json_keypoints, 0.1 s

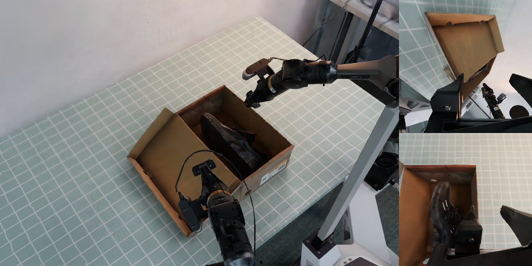R 362 -110 161, 51 1 -86, 3 -100 1, 58. L 185 202 201, 65 -37 -66, 71 -1 70, 96. Camera -192 521 1042, 49 -37 -79, -60 -80 0
{"right": {"points": [300.8, -110.9, 264.4, 360.8, -71.5, 160.7, 362.9, -149.1, 161.5]}, "left": {"points": [106.5, 246.2, 280.1, 226.3, 201.8, 241.5, 143.4, 202.4, 159.6]}}

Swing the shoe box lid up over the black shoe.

{"right": {"points": [299.2, -100.1, 246.6, 359.5, -60.1, 143.1, 361.7, -138.6, 143.9]}, "left": {"points": [93.3, 251.1, 249.1, 216.7, 210.3, 217.9, 135.0, 197.8, 133.8]}}
